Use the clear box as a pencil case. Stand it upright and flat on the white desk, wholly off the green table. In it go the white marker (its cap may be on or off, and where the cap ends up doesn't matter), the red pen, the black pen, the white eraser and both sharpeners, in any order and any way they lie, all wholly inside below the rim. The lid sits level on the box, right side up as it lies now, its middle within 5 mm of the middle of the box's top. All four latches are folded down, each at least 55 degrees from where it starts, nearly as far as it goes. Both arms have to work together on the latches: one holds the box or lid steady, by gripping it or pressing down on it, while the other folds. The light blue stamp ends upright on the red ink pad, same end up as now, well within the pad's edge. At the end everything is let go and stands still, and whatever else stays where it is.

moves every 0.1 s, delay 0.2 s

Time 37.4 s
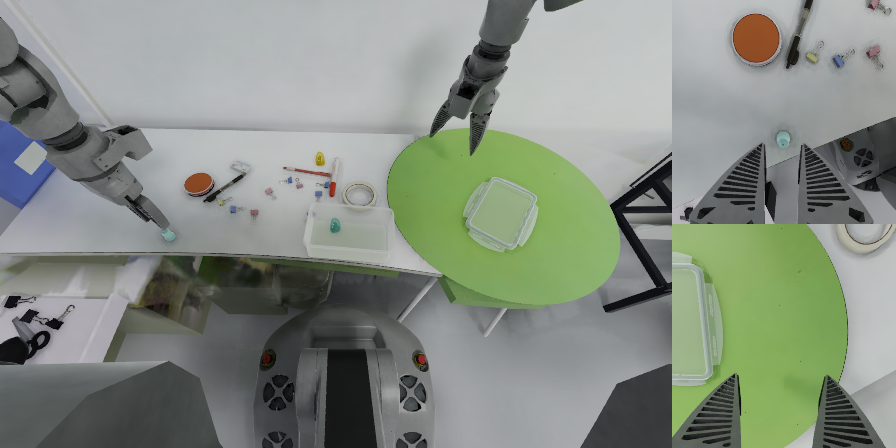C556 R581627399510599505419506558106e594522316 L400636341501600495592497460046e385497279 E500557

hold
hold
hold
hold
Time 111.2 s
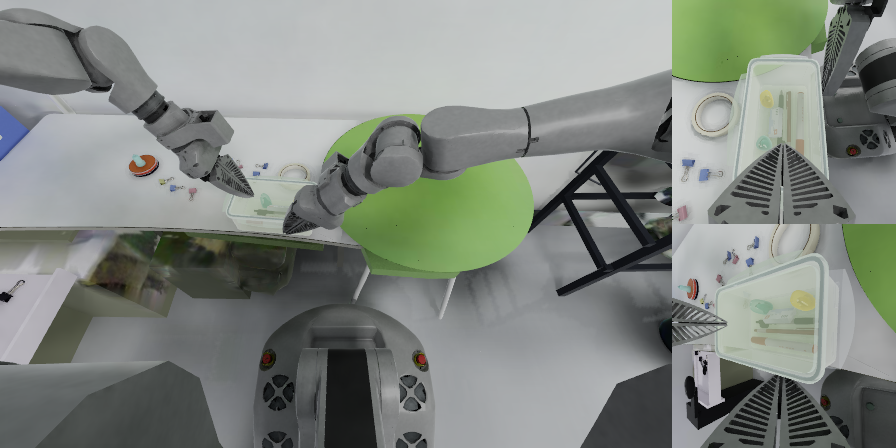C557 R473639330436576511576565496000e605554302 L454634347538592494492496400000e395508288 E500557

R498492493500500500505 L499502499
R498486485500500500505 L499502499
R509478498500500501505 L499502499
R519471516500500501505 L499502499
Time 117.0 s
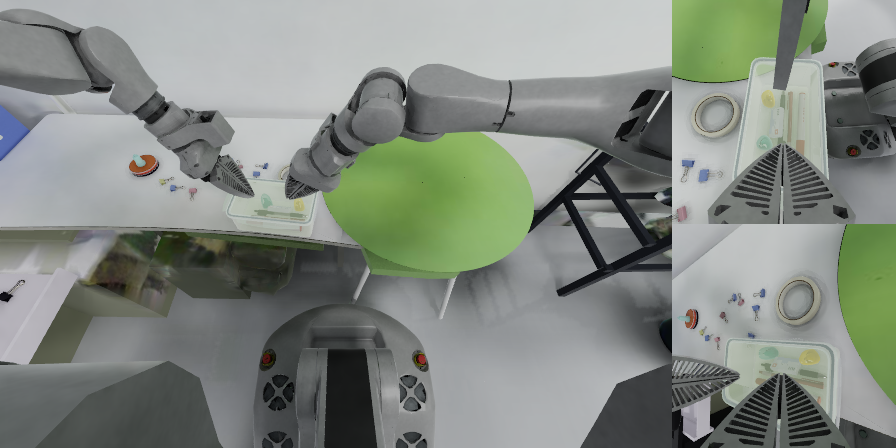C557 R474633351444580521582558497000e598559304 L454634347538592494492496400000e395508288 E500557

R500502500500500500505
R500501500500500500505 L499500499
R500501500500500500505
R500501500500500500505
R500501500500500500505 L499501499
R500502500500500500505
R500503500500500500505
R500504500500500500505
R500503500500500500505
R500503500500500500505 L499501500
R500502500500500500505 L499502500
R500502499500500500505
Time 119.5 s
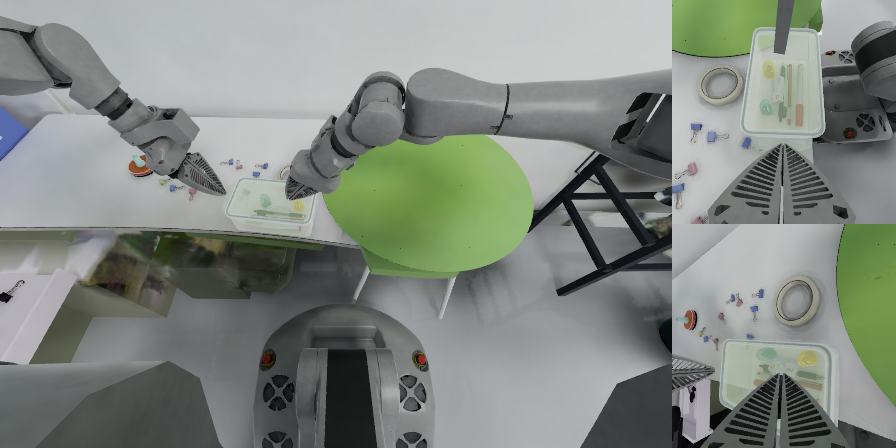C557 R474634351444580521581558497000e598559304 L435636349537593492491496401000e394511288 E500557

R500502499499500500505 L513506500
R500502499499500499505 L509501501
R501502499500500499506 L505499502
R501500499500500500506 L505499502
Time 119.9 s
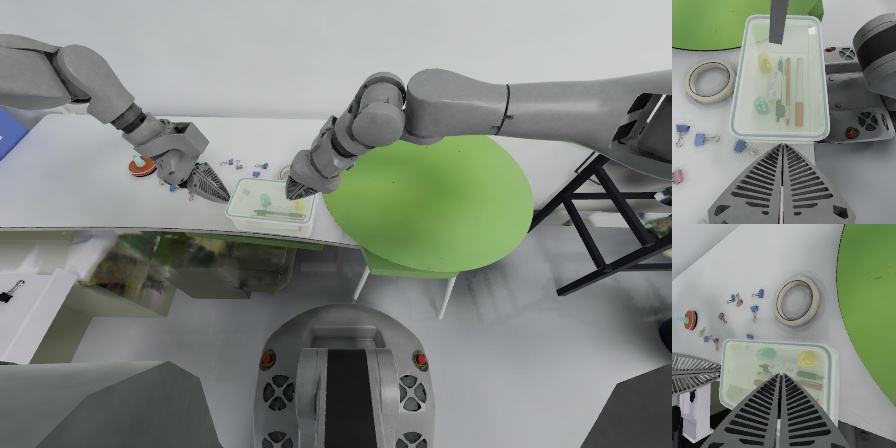C557 R474634351444580521581558497000e598559304 L438642348537593492490495401000e395513291 E500557

R501500499500500500506 L505499502
R500501499500500500506 L504499502
R500501499500500500506 L504499502
R500501500500500500505 L504499502
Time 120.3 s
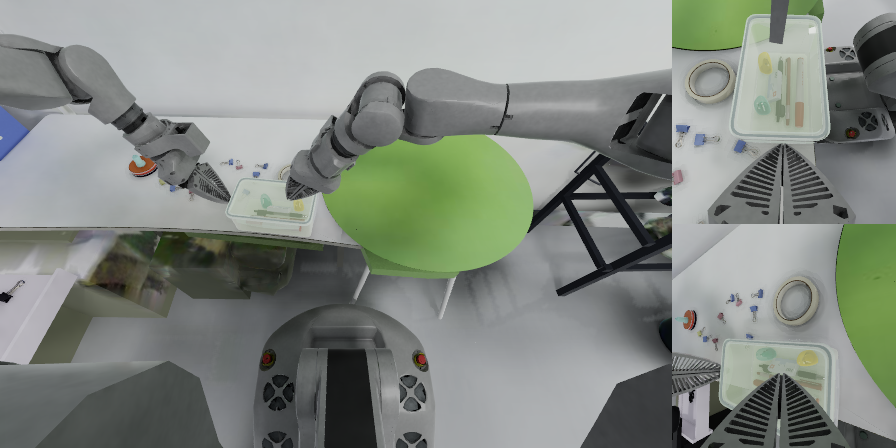C557 R474634351444580521582558497000e598559304 L438642348537593492490495401000e395513291 E500557

R500501499500500500505 L503499502
R500501499500500500505 L496495502
R500501500500500500505 L490492504
R500492499499500500505 L488477504500499500514
R500483499499500500505e503484506 L491463503500498501507
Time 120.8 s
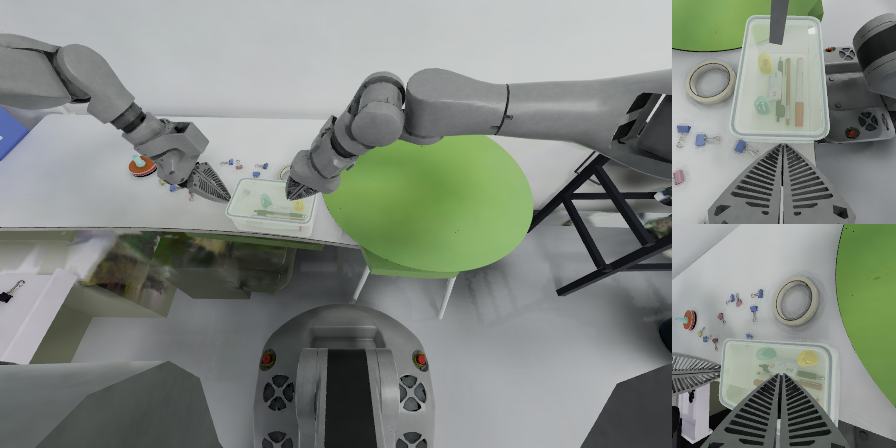C557 R474634351444580521582558497000e598559304 L437641348537593492489496401000e395512290 E500557

R515473498500500500516e517477501 L486459505501492505530
R530466499502500501516 L478461506501487509525
R543473497501500501529 L482468506501488508526
R548479495501501500523 L488476505501492506515
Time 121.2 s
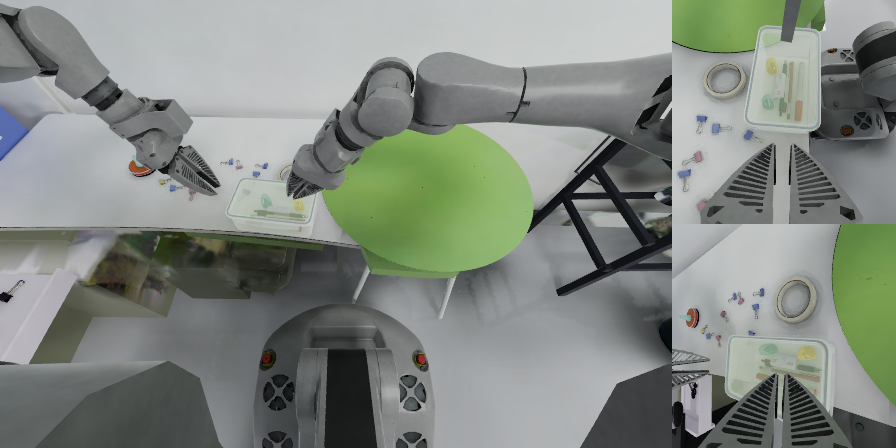C557 R478628349444581520582557496011e602554304 L432629349533594494497495400025e392507284 E500557

R538484497501501500520 L493488502501496503507e503485496
R527488498501500501511 L497495502e505486502
R513492500501500501506 L501490508
R503494502 L501495505
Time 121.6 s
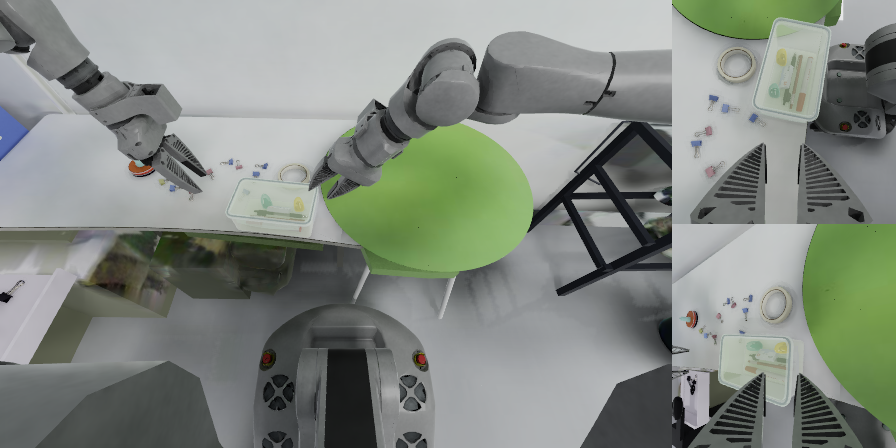C557 R494622346445581520582557496041e615549296 L428623349526596497508495400044e391502279 E500557

R498494503
R498494504
R498494503
R499497502
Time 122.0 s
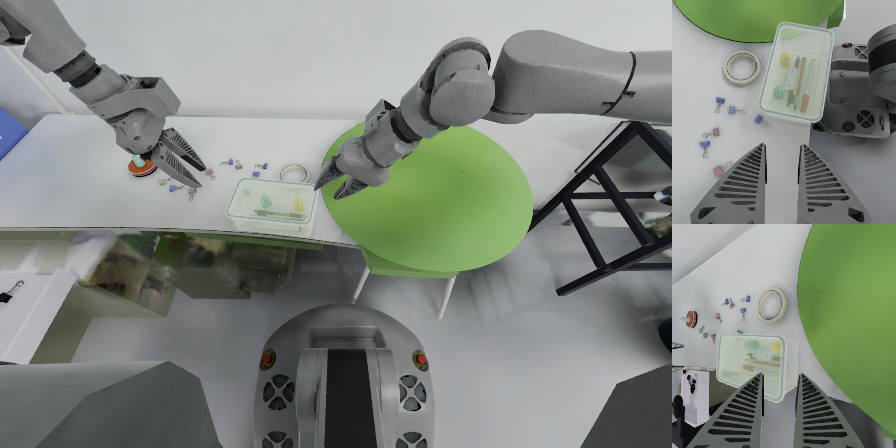C557 R497621345445581520582557496044e618548294 L428621351526596498507496400044e391500279 E500557

R499498501
hold
hold
hold
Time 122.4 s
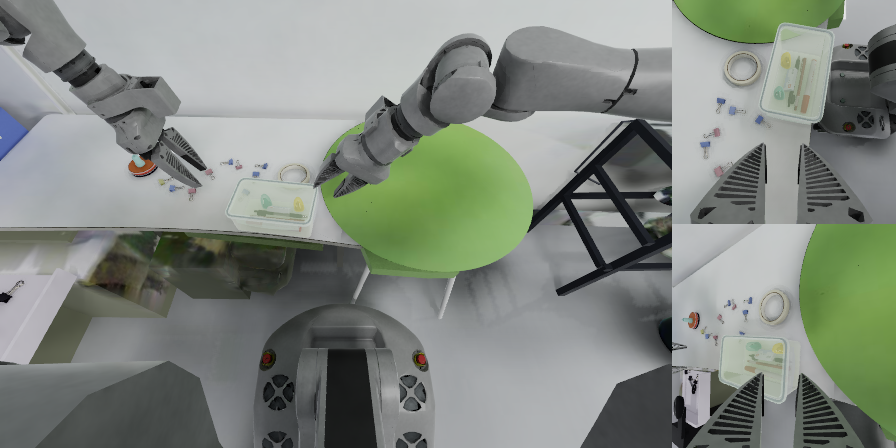C557 R496621346444580521582557497044e618548294 L428621351526596498507496400044e391500279 E500557

hold
hold
hold
hold
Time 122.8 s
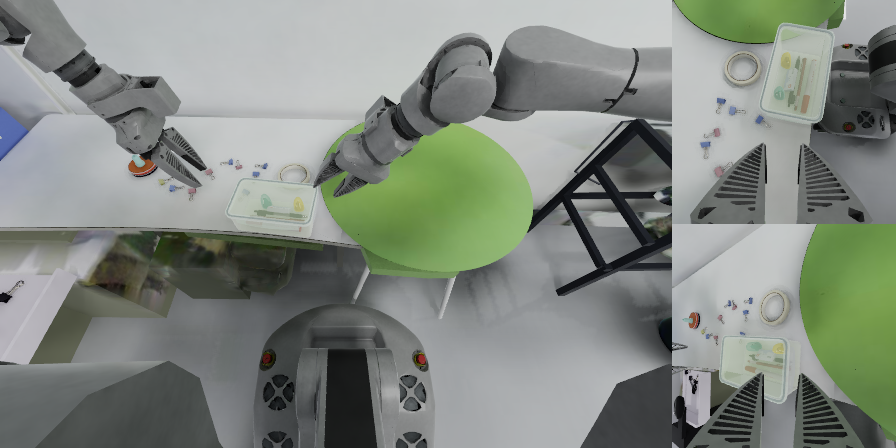C557 R496620346444580521582558497044e618548294 L428621351526596498507496400044e391500279 E500557

hold
hold
hold
hold
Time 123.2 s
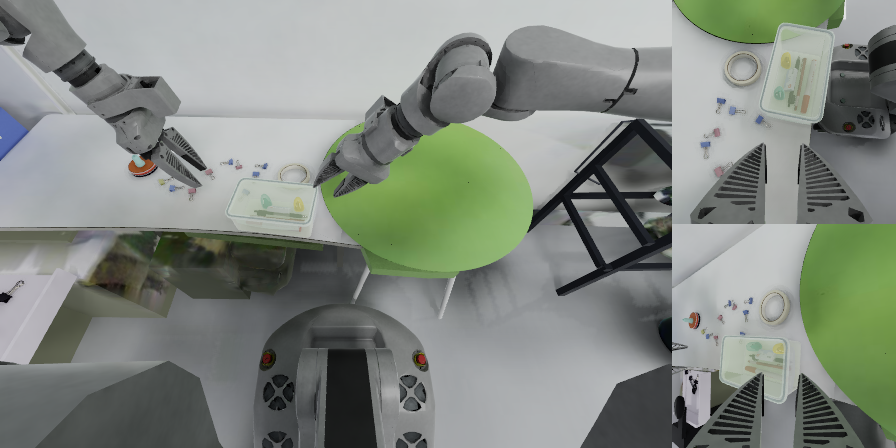C557 R496620346444580521582558497044e618548294 L428621351526596498507496400044e391500279 E500557

hold
hold
hold
hold
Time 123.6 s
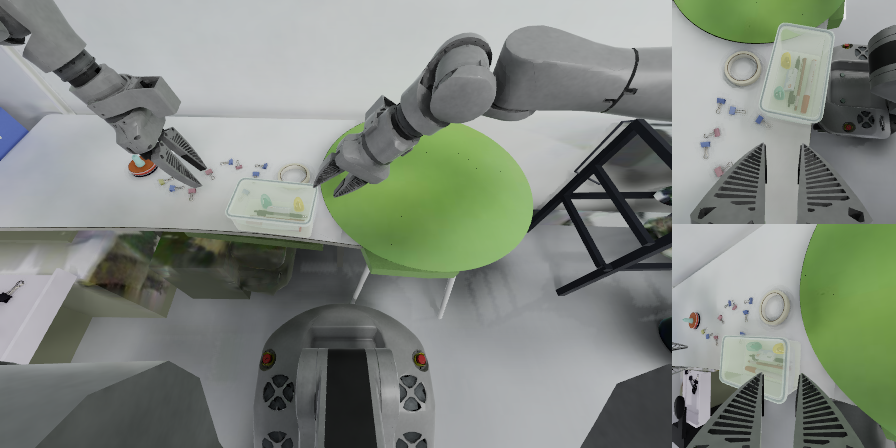C557 R496620346444580521582558497044e618548294 L428621351526596498507496400044e391500279 E500557

done
